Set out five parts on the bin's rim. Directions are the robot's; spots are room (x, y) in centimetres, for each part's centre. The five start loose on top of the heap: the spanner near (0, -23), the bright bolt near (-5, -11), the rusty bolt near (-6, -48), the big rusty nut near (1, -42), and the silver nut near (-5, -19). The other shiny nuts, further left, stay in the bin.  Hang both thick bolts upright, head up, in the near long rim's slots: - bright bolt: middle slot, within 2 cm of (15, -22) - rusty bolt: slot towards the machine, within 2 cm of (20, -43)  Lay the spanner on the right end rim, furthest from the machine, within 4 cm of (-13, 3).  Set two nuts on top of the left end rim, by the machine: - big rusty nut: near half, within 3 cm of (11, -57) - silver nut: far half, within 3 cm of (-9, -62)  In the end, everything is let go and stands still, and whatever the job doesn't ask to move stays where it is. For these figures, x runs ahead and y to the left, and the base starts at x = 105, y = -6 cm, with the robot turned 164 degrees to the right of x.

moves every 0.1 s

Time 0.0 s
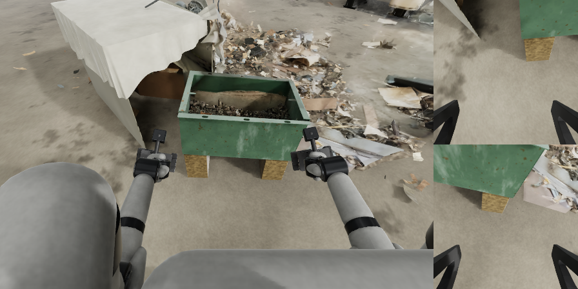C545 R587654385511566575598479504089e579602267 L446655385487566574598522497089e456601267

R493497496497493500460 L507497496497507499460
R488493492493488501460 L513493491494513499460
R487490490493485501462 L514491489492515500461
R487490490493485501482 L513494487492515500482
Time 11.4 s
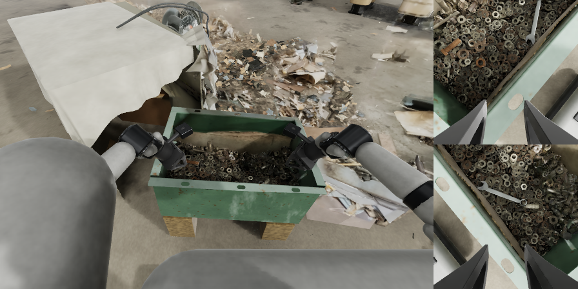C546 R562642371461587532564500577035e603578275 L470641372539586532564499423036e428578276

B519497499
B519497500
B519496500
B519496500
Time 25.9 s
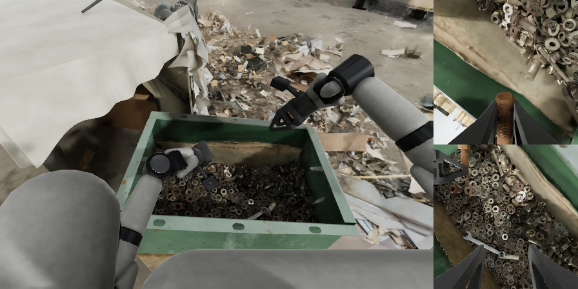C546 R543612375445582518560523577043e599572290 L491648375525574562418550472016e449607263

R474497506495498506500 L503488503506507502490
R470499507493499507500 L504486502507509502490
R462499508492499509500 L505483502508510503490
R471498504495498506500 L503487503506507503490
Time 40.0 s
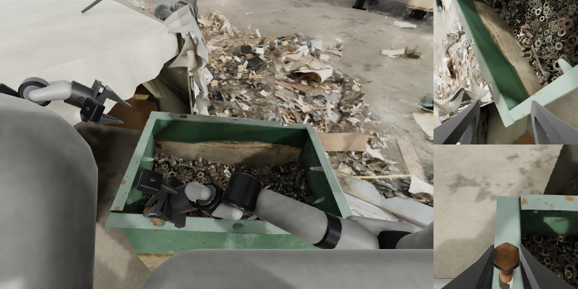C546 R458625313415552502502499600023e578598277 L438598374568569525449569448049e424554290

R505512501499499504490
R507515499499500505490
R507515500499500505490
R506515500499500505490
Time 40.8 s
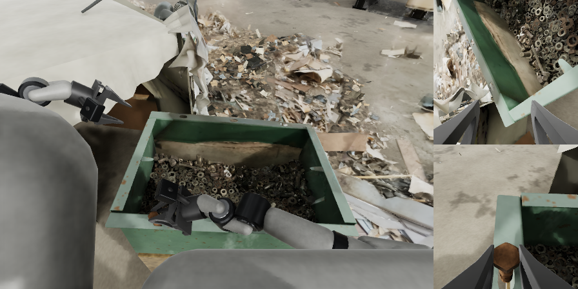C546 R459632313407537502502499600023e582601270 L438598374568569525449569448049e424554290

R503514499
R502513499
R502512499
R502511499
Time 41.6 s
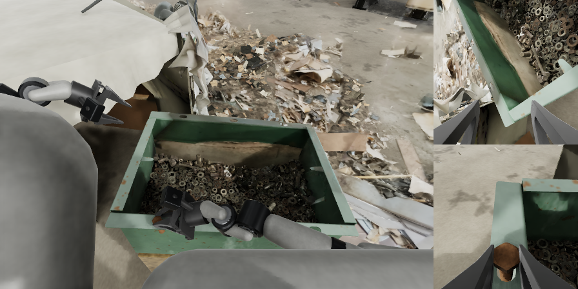C546 R460638313407537502502499600023e581602268 L438598374568569525449569448050e424554290

R501504499
R500503499
R500503499
R500503499
R501502499
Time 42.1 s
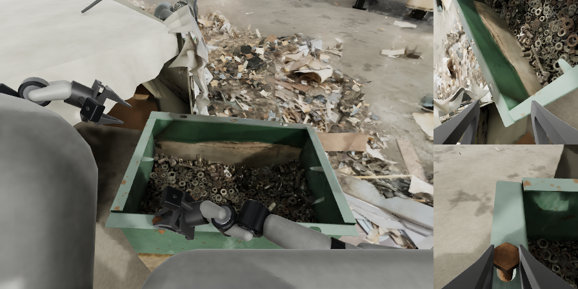C546 R460638313407537502502499600023e581602268 L438598374568569525449569448050e424554290

R501503499
R501502499
R500502499
hold
R501502500
R501502500
hold
R500501500500500500514
R500501500500500500513
R500501500500500500511
hold
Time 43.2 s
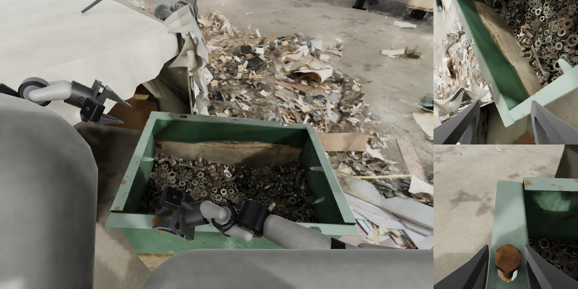C546 R460638313407537501501500600034e581602268 L438598374568569525449569448050e424554290

hold
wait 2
R502489504500500499500
R504476506500499498500
R511477517502497495500
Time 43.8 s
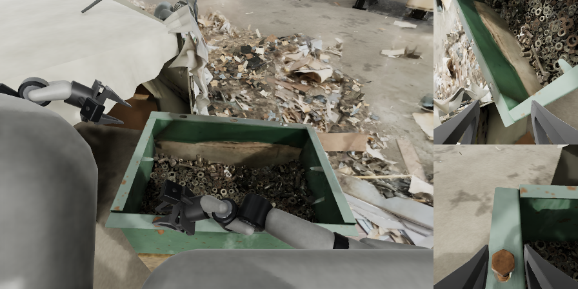C546 R461633315408538500500499600034e582600270 L438598374568569525449569448050e424554290

R518489526503495491500
R520500526503497491500
R522503524503496491500
R525509520502495489500
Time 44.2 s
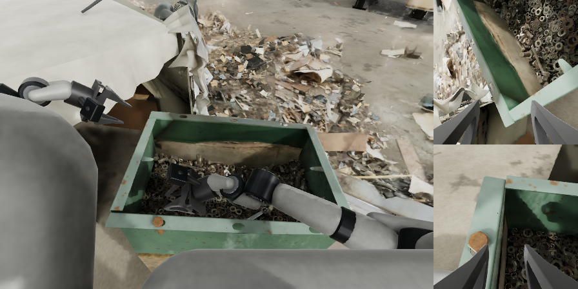C546 R469631323413549496493495600034e585594278 L438598374568569525449569448050e424554290

R525511521502496489500
R527513521502496489500
R529516518502495488500
R528516519503497488500
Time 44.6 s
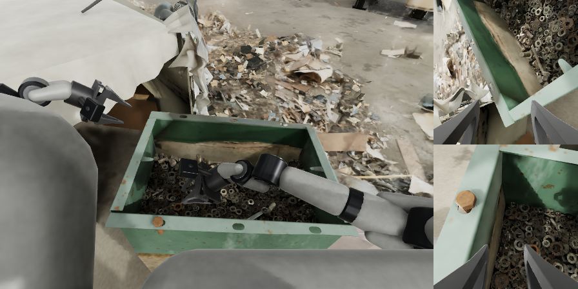C546 R479636330422562491485495599034e589588283 L438598374568569525449569448050e424554290

R529518516504497488500
R530520512503495488500
R531521511503496489500
R530523507503496489500
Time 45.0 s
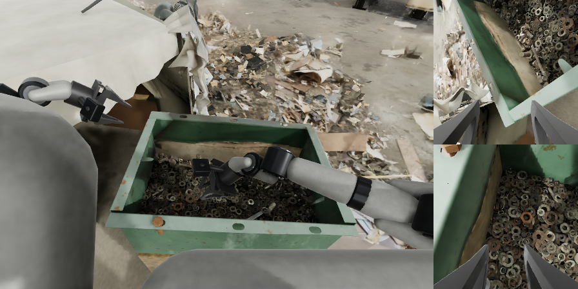C546 R489642335431572491481493598034e591583286 L438598374568569525449569448050e424554290

R529524503503495489500
R531525504502495489500
R532525505502495489500
R532525505503495488500
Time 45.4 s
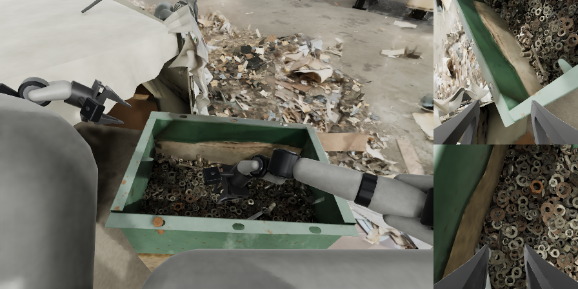C546 R502652337445583489472494596034e593579287 L438598374568569525449569448050e424554290

R531524504503495488500
R531524504503495489500
R532525504503495489500
R532525503502496489500
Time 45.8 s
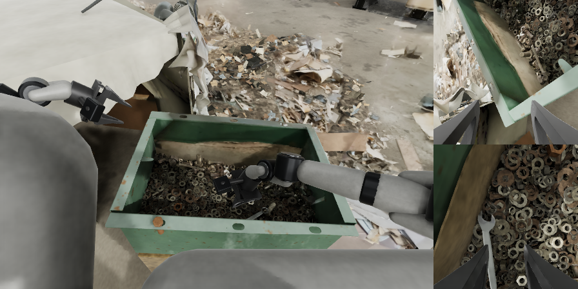C546 R514661338459591490464495593034e594577288 L438598374568569525449569448050e424554290

R532524504502495489500
R531523505503495489500
R528521504503496489500
R517514501501497493500
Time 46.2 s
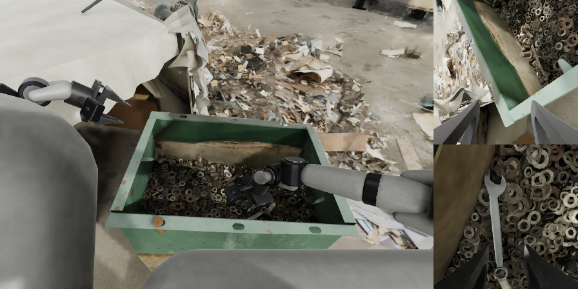C546 R525669339472596491459497591034e594576288 L438598374568569525449569448050e424554290

R514511502501497495500
R513511503502497495500
R514512502501497495500
R512510501501498496500
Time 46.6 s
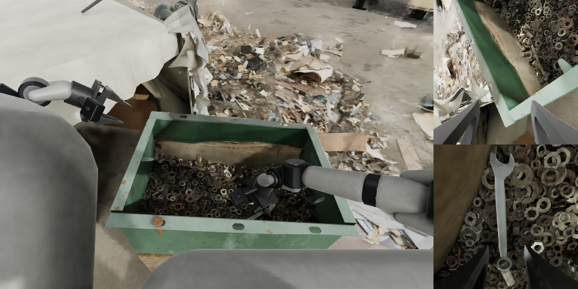C546 R531674340479597491456499590034e593576289 L438598374568569525449569448050e424554290

R509508501501498496500
R507507501501498497500
R507506502500499497500
R507506501500499497500
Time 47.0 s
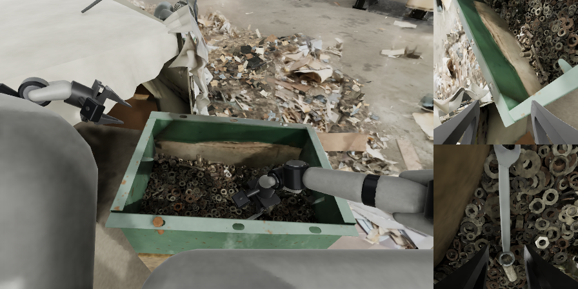C546 R534676340483598491455500589034e593576289 L438598374568569525449569448050e424554290

R506506501501498497500
R506506501501498498500
R503504500
R501502501
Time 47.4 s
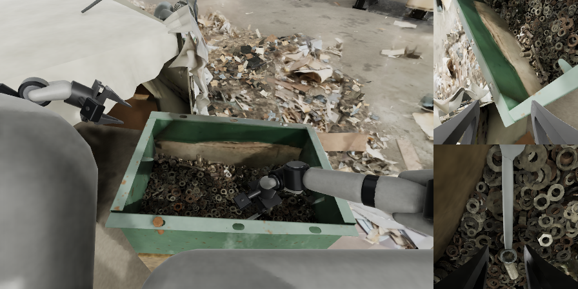C546 R536677340486599492453501588034e592576289 L438598374568569525449569448050e424554290

hold
hold
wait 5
R500515500
R499525501500500499500
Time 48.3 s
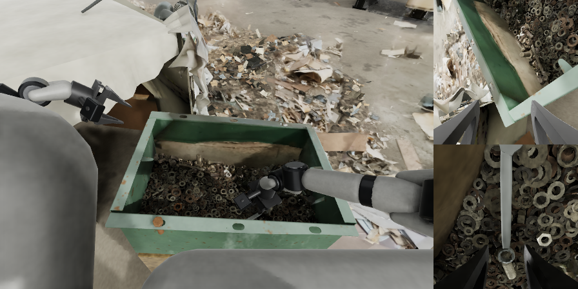C546 R536679341487599492452500588034e591576289 L438598374568569525449569448050e424554290

R497527498
R494519499
R495514502
R497513502
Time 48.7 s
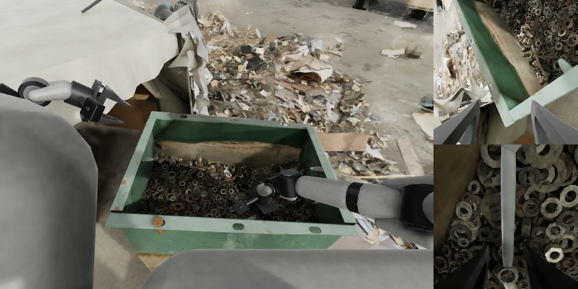C546 R535687340488599492452501588034e586581290 L438598374568569525449569448050e424554290

R498512500
R497510499
R498509500
R498509501
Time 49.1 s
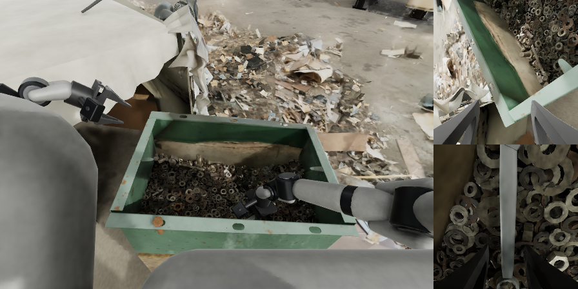C546 R535692340488599492452502588034e584584290 L438598374568569525449569448050e424554290

R499509500
R498508500
R498505500
R499502500
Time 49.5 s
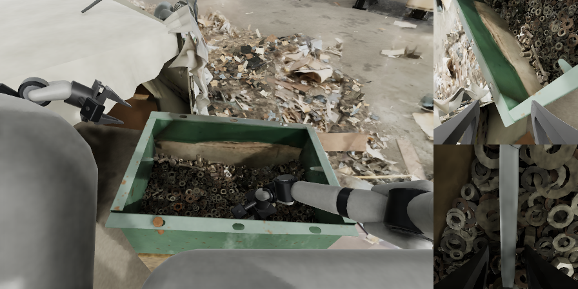C546 R535694340488599491452502588034e582585290 L438598374568569525449569448050e424554290

hold
hold
hold
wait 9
R500501501500499500465
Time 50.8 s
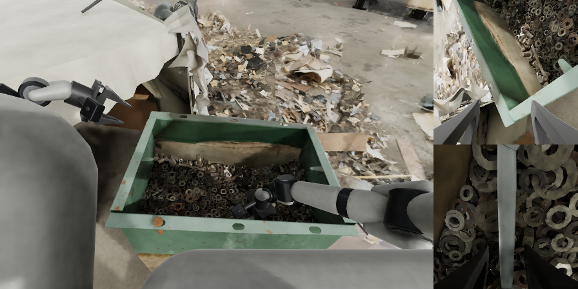C546 R534694340487599492452501588034e582585290 L438598374568569525449569448050e424554290

R500501500500499500465
R501502500500500499481
R502502500500500499487
R501502499500499500487
R501502500500500499487
R503486502500499499490
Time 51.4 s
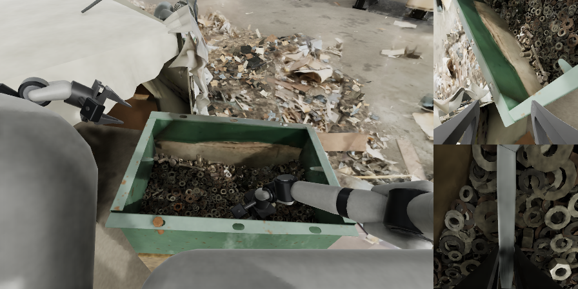C546 R534693340487599492451501587013e583584290 L438598374568569525449569448050e424554290

R505471504500497500490
R513459515501491500490
R524457524502487498490
R529456528501484498490
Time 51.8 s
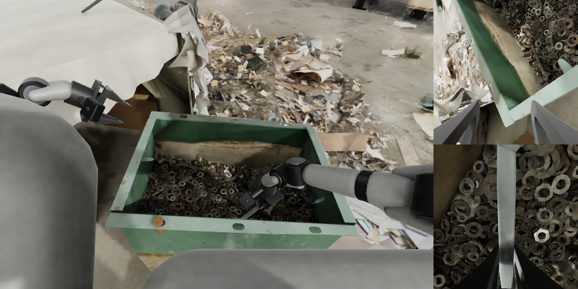C546 R539680344489599491441501581014e589576292 L438598374568569525449569448050e424554290

R526455528501483499490
R526455529501483499490
R529455530501483499490
R534459528502484498490
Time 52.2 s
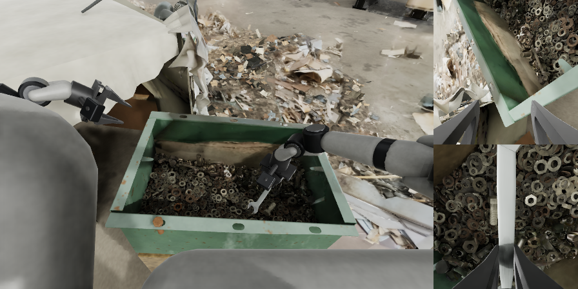C546 R550660356492599489420500560014e592564296 L438598374568569525449569448050e424554290

R537462525502484498490
R541468519501483498490
R543471517501483498490
R539478511501485499490
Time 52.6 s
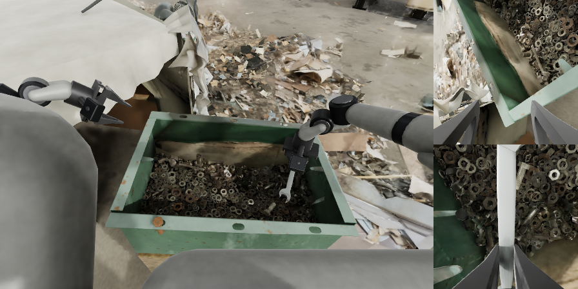C546 R568647363498599489408502538014e592556299 L438598374568569525449569448050e424554290

R531484508501487500490
R528488506501488500490
R530491504501489500490
R531493502501489500490
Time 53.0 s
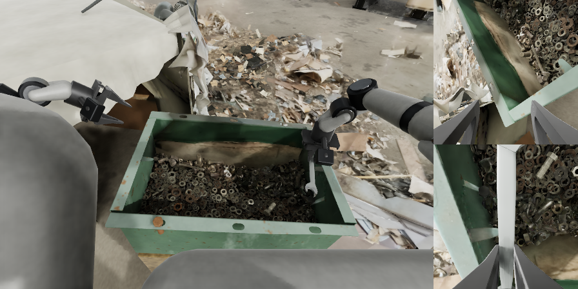C546 R582641366501600491402502521014e591555301 L438598374568569525449569448050e424554290

R530497499500490500490
R525502497499491500490
R519505496499492501490
R513505497499493501490
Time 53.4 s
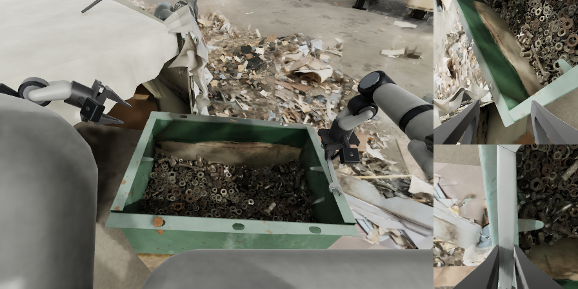C546 R595641365503600491400504509014e590559301 L438598374568569525449569448050e424554290

R508504500500494501490e496501502
R501507501500496502490e495494504
R500506504
R500506503
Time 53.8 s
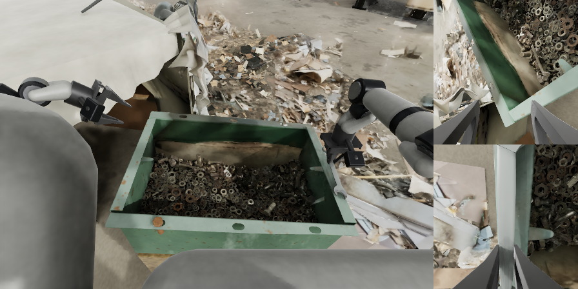C546 R596643364502599490400503504014e588560302 L438598374568569525449569448050e424554290

R498507502
R497509502e492493505
R498510501e490492506
R498507502
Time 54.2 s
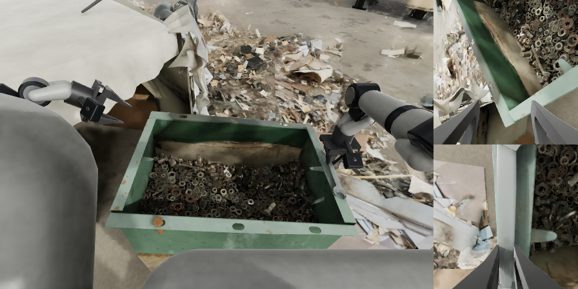C546 R596645364502600490400502505014e585558304 L438598374568569525449569448050e424554290

R498505503
R498505501e497500501 L499502500
R498504500e497497501
R499503500 L500498501
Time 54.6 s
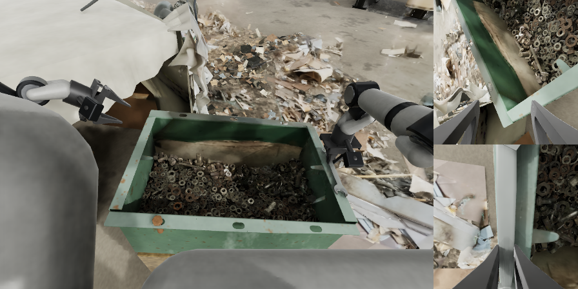C547 R595643364503600490400503503014e584555304 L436596371567569526450569447050e423552286

R498502501 L500498501
R498502501
R499502501
R498502501 L501502499
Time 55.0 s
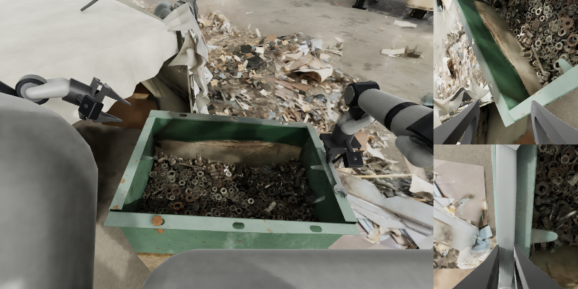C547 R594643364502600491400502503014e584555304 L436595371568569526450569447050e423552286

R499502500
hold
hold
hold
hold
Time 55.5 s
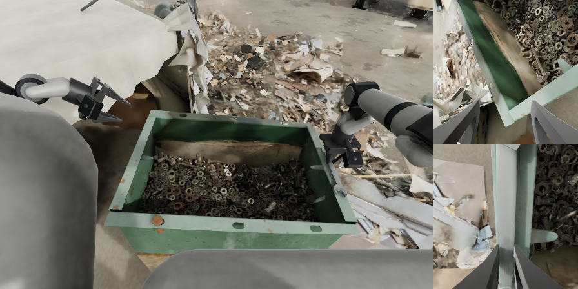C547 R594643364502600491400502503014e583555304 L436595371567569526450569447050e423552286

hold
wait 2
L500502500
R500501500500500500529 L500502500
R500501500500500500529 L500502500
